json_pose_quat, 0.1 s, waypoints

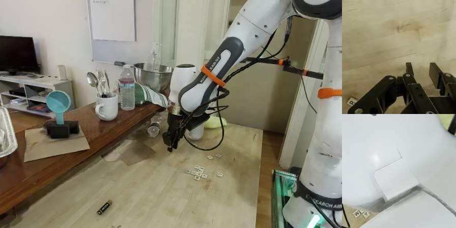R 499 -81 53, 10 -3 -99, 26 97 0, 31. Camera 223 634 518, 35 -86 -38, -92 -39 5
{"arm": {"position": [0.499, -0.081, 0.053], "rotation": [0.054, 0.129, 0.990, -0.008], "gripper": 0.031}}

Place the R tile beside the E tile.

{"arm": {"position": [0.542, -0.129, 0.044], "rotation": [0.047, 0.175, 0.983, -0.012]}}
